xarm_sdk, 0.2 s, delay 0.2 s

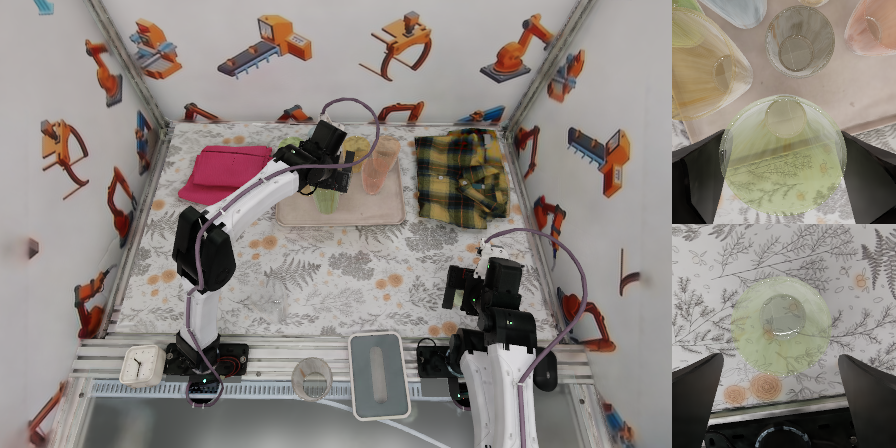R 137 -327 83, 60 -9 -79, -14 -99 0, 95. L 427 23 155, 63 -16 -76, -24 -97 0, 84. Camera -137 -6 946, 48 0 -88, 1 -100 0
right.set_servo_cartesian([137.5, -326.7, 82.6, 179.9, -37.6, -8.2])
right.set_gripper_position(847)
left.set_servo_cartesian([427.2, 22.5, 155.0, 179.8, -40.3, -13.6])
left.set_gripper_position(744)

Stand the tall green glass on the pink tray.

right.set_servo_cartesian([158.4, -330.2, 70.9, 180.3, -40.2, -8.9])
left.set_servo_cartesian([422.5, 26.5, 134.6, 180.8, -39.1, -14.3])
left.set_gripper_position(376)
